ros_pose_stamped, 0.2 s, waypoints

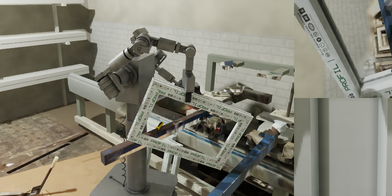R 430 -206 1317, -2 6 -100, 40 -91 -7, 52. L 461 3 1230, 44 -90 -4, 3 6 -100, 81. Base. Camera 755 -1623 1840, -35 87 -34, 93 37 0
right_pose: {position: {x: 0.4304, y: -0.2061, z: 1.3167}, orientation: {x: -0.978, y: -0.205, z: 0.006, w: 0.032}}
right_gripper: {position: 0.0524}
left_pose: {position: {x: 0.4612, y: 0.0028, z: 1.2300}, orientation: {x: -0.146, y: 0.707, z: -0.670, w: 0.174}}
left_gripper: {position: 0.0811}
base: {forward: 0.0000, left: 0.0000, turn_left: 0.000}

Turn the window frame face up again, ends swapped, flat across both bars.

right_pose: {position: {x: 0.4322, y: -0.2049, z: 1.3137}, orientation: {x: -0.975, y: -0.221, z: 0.002, w: 0.028}}
right_gripper: {position: 0.0123}
left_pose: {position: {x: 0.4615, y: -0.0004, z: 1.2354}, orientation: {x: -0.173, y: 0.694, z: -0.683, w: 0.146}}
left_gripper: {position: 0.0820}
base: {forward: -0.0001, left: 0.0000, turn_left: 0.001}
